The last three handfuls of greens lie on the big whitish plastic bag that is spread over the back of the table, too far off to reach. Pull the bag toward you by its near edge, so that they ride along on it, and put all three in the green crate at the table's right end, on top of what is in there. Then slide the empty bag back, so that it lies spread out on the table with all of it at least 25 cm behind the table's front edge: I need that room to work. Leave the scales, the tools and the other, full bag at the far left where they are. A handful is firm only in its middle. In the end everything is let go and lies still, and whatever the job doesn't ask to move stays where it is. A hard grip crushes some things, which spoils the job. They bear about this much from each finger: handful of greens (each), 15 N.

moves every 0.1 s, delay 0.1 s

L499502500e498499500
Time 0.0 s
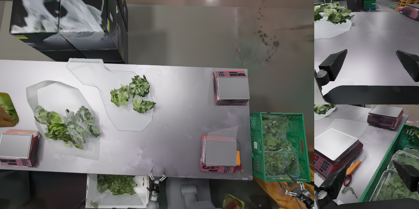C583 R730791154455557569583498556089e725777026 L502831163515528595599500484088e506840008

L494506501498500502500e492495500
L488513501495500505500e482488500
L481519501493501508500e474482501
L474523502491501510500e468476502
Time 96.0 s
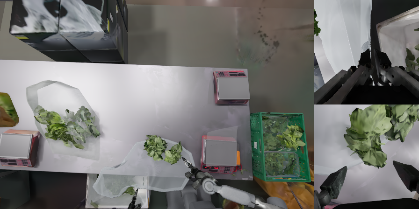C583 R557825178463585537439447559087e667724135 L455861105524569569477573435009e473729071

hold
R498511508
R497523516500502500500
R498532521499503499500
R497533521499503499500e480511513
R496528519e482509510
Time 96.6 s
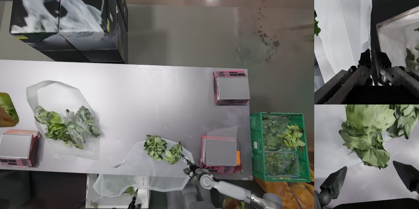C583 R556835185464585538440447560087e663727139 L455861105524569569477573435009e473729071

R495528517
R493528517
R490531515
R489530514
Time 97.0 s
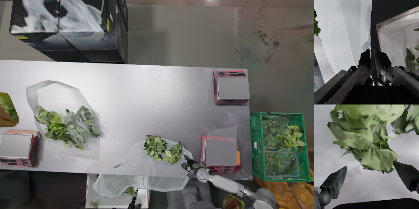C583 R553845191464585539440447561087e656732143 L455861105524569569477573435009e473729071

R493519509
R493515506
R490515506
R489513499
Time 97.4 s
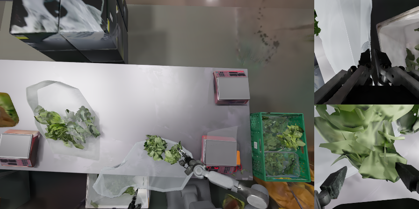C583 R550853194464585539441448561087e652737147 L455861105524569569477573435009e473729071

R489506494
R489501492e496508504
R489499492e498508504
R492500492
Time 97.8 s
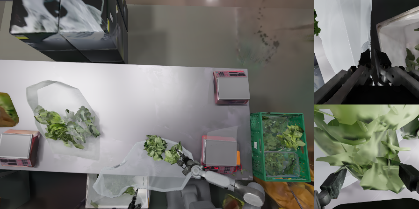C583 R546854192465585539441448561087e649740148 L455861105524569569477573435009e473729071

R495500495
R495501494
R495500494
R494500494
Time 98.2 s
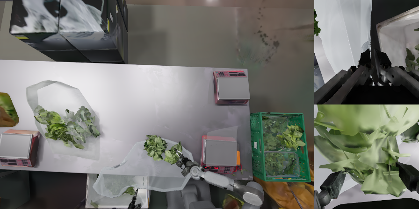C583 R545854190465585539441448561087e648741148 L455861105524569569477573435009e473729071

R493500494
R493500494
R495499495
R497499497
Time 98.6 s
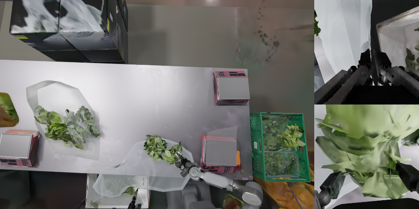C583 R544854189465585539441448561087e647741148 L455861105524569569477573435009e473729071

R497499498
R497500498
R498500498
R499500499
